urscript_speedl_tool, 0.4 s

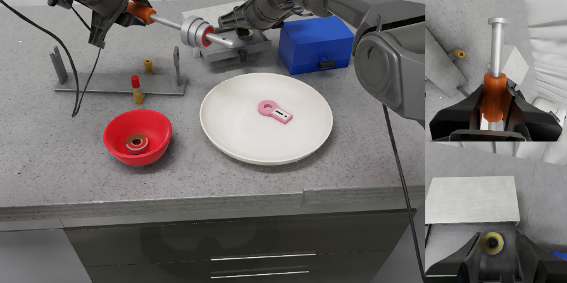R 64 409 715, -22 70 68, 95 -1 32, 43. L -131 333 629, 41 70 58, 41 -71 58, 24. Camera 480, -2 72 69, 100 2 0

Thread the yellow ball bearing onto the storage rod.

speedl(in_tool([-0.002, -0.001, 0.003, -0.01, -0.01, -0.01]), a=5) # right
rq_move(147) # right
speedl(in_tool([0.000, 0.000, 0.000, 0.00, 0.00, 0.00]), a=5) # left
rq_move(255) # left
